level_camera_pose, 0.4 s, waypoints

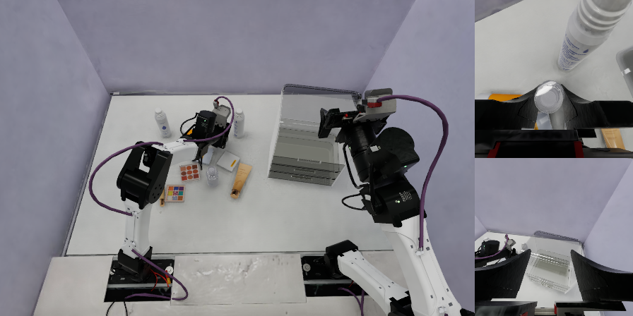R 256 502 447, -11 -7 99, 99 -5 11, 86. L -51 896 654, 40 54 74, 88 -1 -47, 40. Camera 940, 1 85 52, 100 -1 0
R564625362489493599599495511086 L487724413540554574588499453040

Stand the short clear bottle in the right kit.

L488724413541554574588500452076
